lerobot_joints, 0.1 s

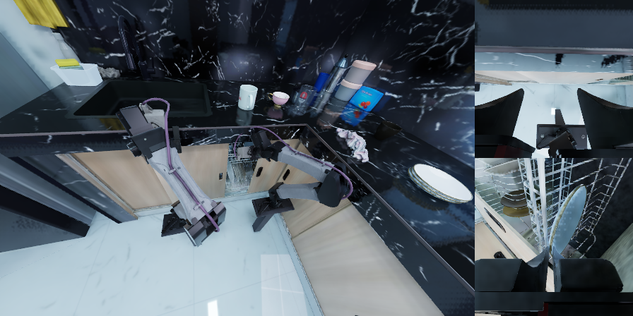R joints 28 54 41 -34 22 -72, 271 -189 -208, 73 -3 -69, 69 5 73, 6. L joints 33 46 74 -66 26 19, 193 280 -69, 83 2 -56, 2 -100 1, 87. Camera -260 122 335, 65 -23 -72, -22 -97 11
{"right_j1.pos": 28.4, "right_j2.pos": 54.5, "right_j3.pos": 40.8, "right_j4.pos": -34.3, "right_j5.pos": 22.1, "right_j6.pos": -71.7, "right_grip.pos": 7, "left_j1.pos": 33.0, "left_j2.pos": 46.3, "left_j3.pos": 73.7, "left_j4.pos": -66.0, "left_j5.pos": 26.1, "left_j6.pos": 19.1, "left_grip.pos": 100}

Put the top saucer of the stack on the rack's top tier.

{"right_j1.pos": 28.3, "right_j2.pos": 54.5, "right_j3.pos": 41.1, "right_j4.pos": -34.2, "right_j5.pos": 23.0, "right_j6.pos": -71.7, "right_grip.pos": 0, "left_j1.pos": 33.0, "left_j2.pos": 46.3, "left_j3.pos": 73.7, "left_j4.pos": -66.0, "left_j5.pos": 26.1, "left_j6.pos": 19.1, "left_grip.pos": 100}
